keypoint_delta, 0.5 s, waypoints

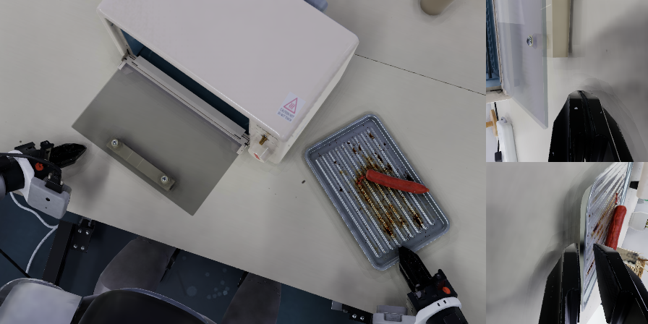R 240 801 16, -32 49 81, -23 -87 44, 12. L -255 803 176, 66 60 45, -37 78 -50, 0. Camera 822, 0 98 19, 100 0 0

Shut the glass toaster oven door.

R507482492522541467513542482 L500500500
